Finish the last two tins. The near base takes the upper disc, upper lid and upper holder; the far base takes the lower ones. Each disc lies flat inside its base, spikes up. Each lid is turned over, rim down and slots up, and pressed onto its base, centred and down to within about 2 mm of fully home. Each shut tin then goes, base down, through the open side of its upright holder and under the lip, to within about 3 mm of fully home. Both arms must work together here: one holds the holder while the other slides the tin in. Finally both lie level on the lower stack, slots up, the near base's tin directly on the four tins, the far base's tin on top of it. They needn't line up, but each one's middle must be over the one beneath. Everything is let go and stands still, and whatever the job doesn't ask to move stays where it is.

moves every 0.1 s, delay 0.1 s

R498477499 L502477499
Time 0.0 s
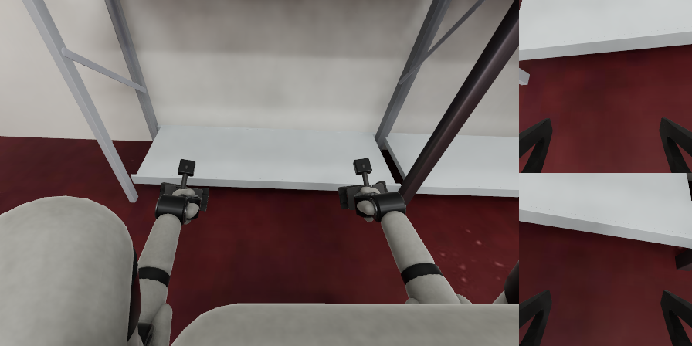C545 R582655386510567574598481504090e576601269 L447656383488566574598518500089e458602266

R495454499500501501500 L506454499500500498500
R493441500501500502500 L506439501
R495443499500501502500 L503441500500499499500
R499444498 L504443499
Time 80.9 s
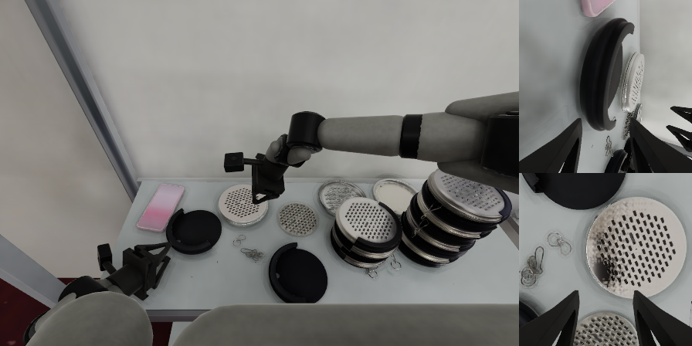C545 R499628357463593504499495600044e577544306 L448645326544542580519409537039e451603214

R501498509498511511500
R499498505498508510500
R498498501498504506500
R499498501498504505506
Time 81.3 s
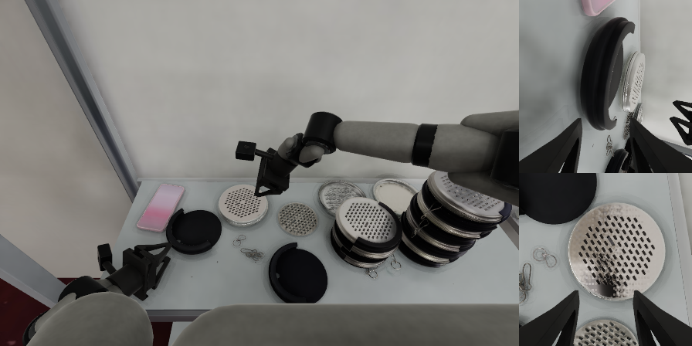C545 R501628362453588509513497599044e581548304 L448645326544542580519409537039e450603214

R498497503498505506506e506510496
R499498505499506507500e507512496
R501500503498506506500
R501500503498505506500
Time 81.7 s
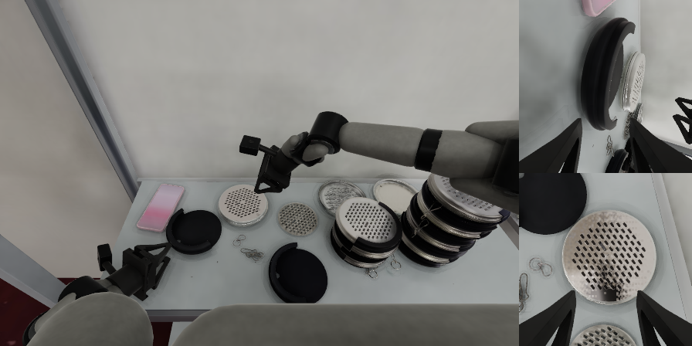C545 R501627364448585512520499598049e583550303 L448645326544542580519409537039e450603214

R498497502499503505500
R498499499499501503500
R497499498
R497499498
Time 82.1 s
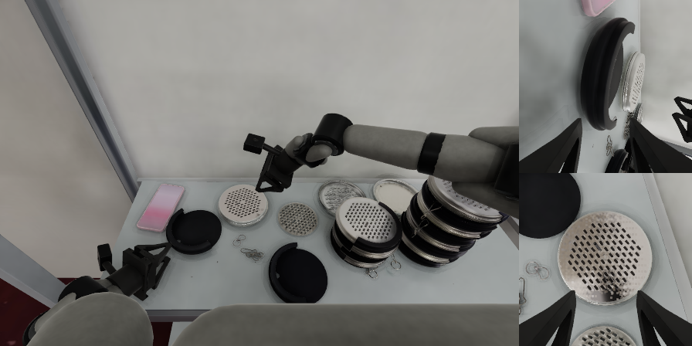C545 R501627366445583513523500597049e584552302 L448645326544542580519409537039e450603214

R497499498
R497499498
R497499498
R498499499
R499499499
R499499499
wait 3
L503506505
L506512509
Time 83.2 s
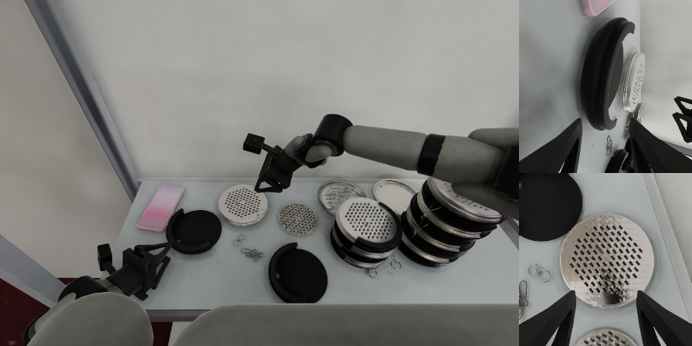C545 R501627365444582513523501597049e584552302 L449645326544542580519409537039e450603214

L505515509
L499506508
L499504508
L500505508
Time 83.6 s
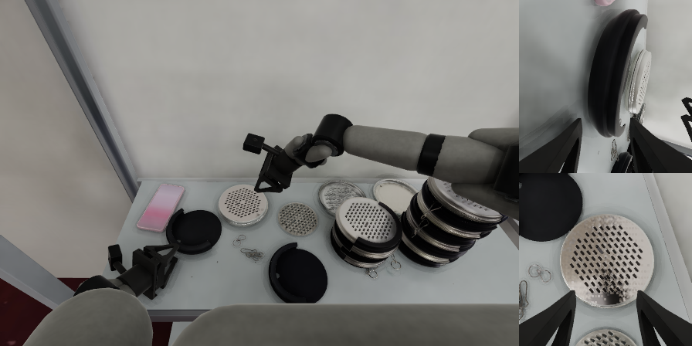C545 R501627365444582513523501597049e584552302 L451649328545542579518409538039e450603216

L500505507
L499502506e492497504
L499502506e491496504
L501501505
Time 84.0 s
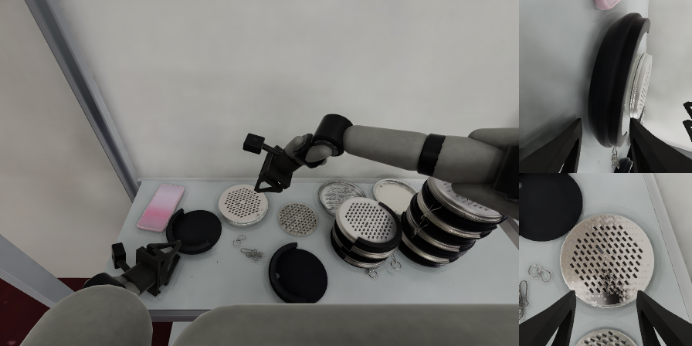C545 R501627365444582513523501597049e584552302 L452650330544541580518409537039e449604217

L502502505
L501501506
L500501506
L498501504e493497504
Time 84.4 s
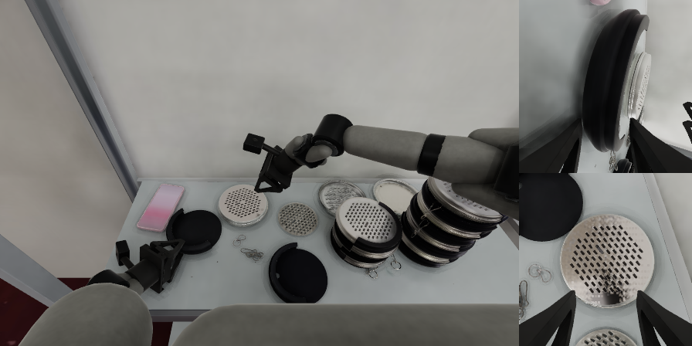C545 R501627365444582513523501597049e584552302 L453650332545540580518409537039e448603218

L497502503e493497503
L497502501
L497502501
L497502501
